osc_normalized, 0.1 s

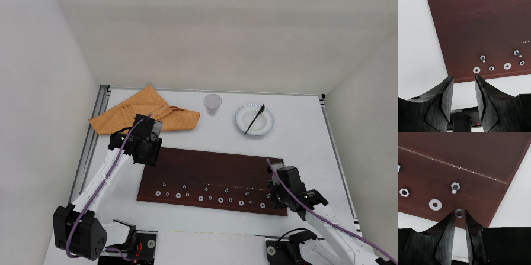R 178 -239 48, 42 14 -90, 28 -96 -1, 12. L 269 239 156, 39 -6 -92, -17 -99 0, 32. Camera -102 37 995, 51 3 -86, 5 -100 0

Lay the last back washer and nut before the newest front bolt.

[-0.001, 0.000, -0.004, 0.000, 0.000, 0.000, 0.99, -0.002, -0.002, 0.002, 0.000, 0.000, 0.000, 0.31]
